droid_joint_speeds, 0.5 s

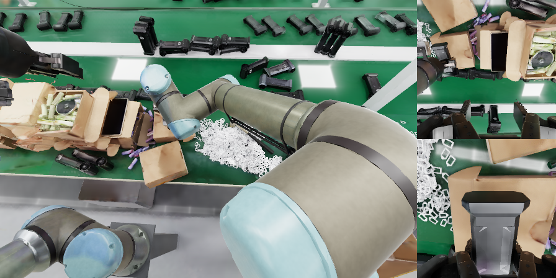R joints 127 -62 96 -142 -99 28, 501 188 106, 32 6 -95, -15 99 2, 51. L joints 71 -127 112 -104 -81 -15, 377 364 442, 51 1 -86, 0 100 1, 60. Camera 69 7 766, 43 6 -90, 6 -100 -3

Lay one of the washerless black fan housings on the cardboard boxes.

[0.00, 0.06, 0.04, -0.11, 0.00, 0.00, 0.88, 0.00, 0.00, 0.00, 0.00, 0.00, 0.00, 0.31]
